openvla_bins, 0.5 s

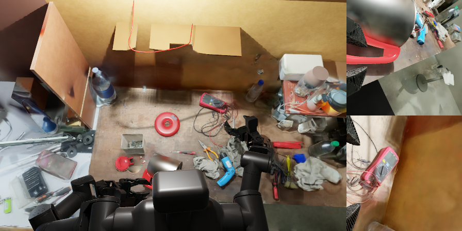R 323 10 1364, -26 -54 80, 95 -28 12, 95. L -126 384 1341, 85 16 50, -20 98 3, 37. Camera 1462, 1 -35 -94

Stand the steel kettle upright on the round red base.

128 128 128 128 128 128 255 131 129 131 128 129 129 96
